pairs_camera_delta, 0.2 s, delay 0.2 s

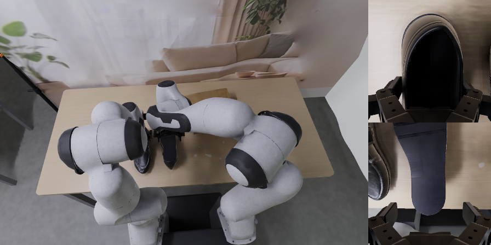R -71 91 1071, 0 75 67, 100 -4 5, 85. L -236 100 1220, 2 51 86, 100 -4 0, 69. Camera 1157, -1 -50 -86

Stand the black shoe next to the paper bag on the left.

R: position x=-7 y=+15 z=+11 rotation rx=+0.7 ry=+0.7 rz=-4.2 | L: position x=-1 y=-10 z=-15 rotation rx=+0.3 ry=+0.1 rz=+0.2 grip=+16
